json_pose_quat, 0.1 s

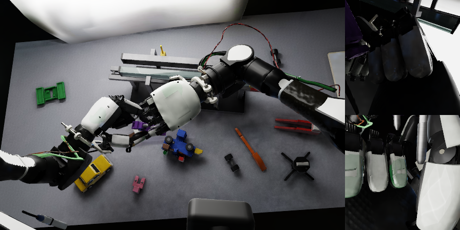R 304 142 176, -68 11 -73, 51 -65 -57, 17, tips 48 94 67, 50 52 72, 23 76 8, 36 74 -7, 49 74 -22. L 310 174 156, -9 -99 -10, 99 -10 13, 17, tips 27 -100 62, 26 -57 65, 13 -81 3, 28 -79 -10, 44 -78 -23. Camera 142 22 852, 28 12 -95, 7 -99 -11
{"right": {"position": [0.304, 0.142, 0.176], "rotation": [0.201, -0.853, -0.370, 0.309], "gripper": 0.017, "thumb": [0.048, 0.094, 0.067], "index": [0.050, 0.052, 0.072], "middle": [0.023, 0.076, 0.008], "ring": [0.036, 0.074, -0.007], "little": [0.049, 0.074, -0.022]}, "left": {"position": [0.310, 0.174, 0.156], "rotation": [0.483, 0.579, 0.464, -0.464], "gripper": 0.017, "thumb": [0.027, -0.100, 0.062], "index": [0.026, -0.057, 0.065], "middle": [0.013, -0.081, 0.003], "ring": [0.028, -0.079, -0.010], "little": [0.044, -0.078, -0.023]}}

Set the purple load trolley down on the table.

{"right": {"position": [0.303, 0.143, 0.177], "rotation": [0.204, -0.852, -0.370, 0.310], "gripper": 0.000, "thumb": [0.048, 0.091, 0.066], "index": [0.049, 0.055, 0.071]}, "left": {"gripper": 0.000}}
